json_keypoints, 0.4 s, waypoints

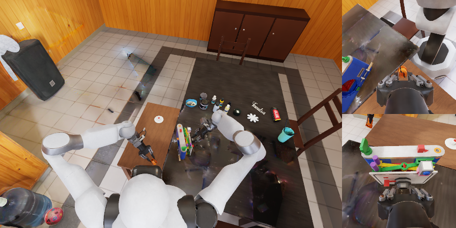R 526 -245 65, -6 50 -86, 99 12 -1, 36. L 350 38 93, -30 -49 -82, -55 79 -27, 25. Camera -119 -62 1162, 63 -1 -77, 1 -100 2
{"right": {"points": [533.9, -305.0, 168.1, 498.6, -247.9, 64.7, 554.2, -241.5, 64.4]}, "left": {"points": [385.4, 96.4, 191.1, 337.5, 55.7, 86.4, 361.9, 20.1, 98.7]}}

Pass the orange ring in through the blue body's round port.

{"right": {"points": [533.8, -305.1, 168.3, 516.5, -246.1, 64.8, 536.3, -243.8, 64.7]}, "left": {"points": [416.5, 54.4, 166.9, 367.1, -29.1, 95.5, 384.7, -38.5, 97.1]}}
